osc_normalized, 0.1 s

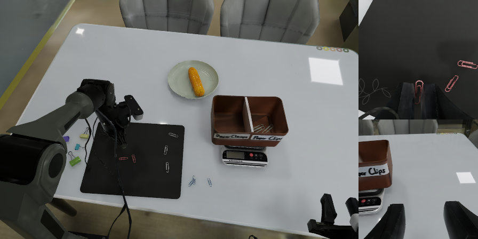R 191 -289 177, 95 0 -32, 1 -100 3, 36. L 320 284 56, -3 -2 -100, -78 -62 4, 5. Camera 4 35 733, 52 9 -85, 18 -98 0

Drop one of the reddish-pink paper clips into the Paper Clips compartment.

[0.000, 0.000, 0.000, 0.000, 0.000, 0.000, 0.14, 0.005, -0.136, 0.079, -0.042, -0.045, 0.010, 0.96]
